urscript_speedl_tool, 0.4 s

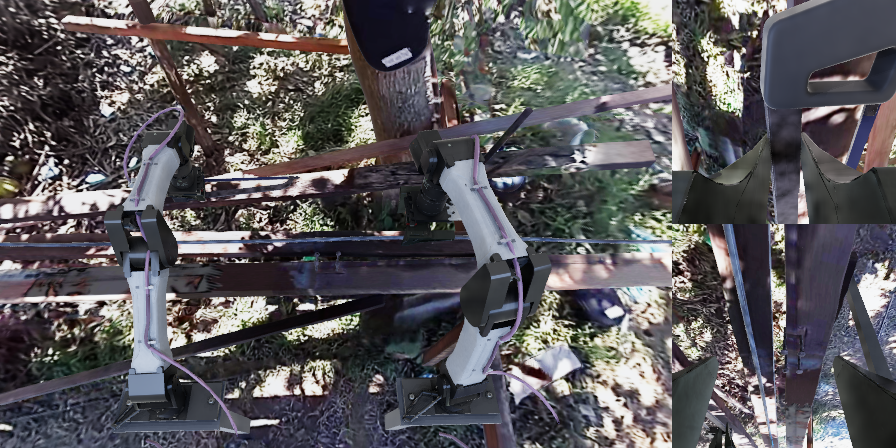R 182 699 440, 3 100 4, 1 4 -100, 86. L -367 831 617, -21 97 14, -12 -17 98, 21. Camera 1648, 2 84 54, 100 -3 0

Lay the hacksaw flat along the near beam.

speedl(in_tool([0.000, 0.000, 0.000, 0.00, 0.00, 0.00]), a=5) # right
rq_move(0) # right
speedl(in_tool([0.004, -0.009, -0.001, 0.00, 0.00, 0.00]), a=5) # left
rq_move(255) # left
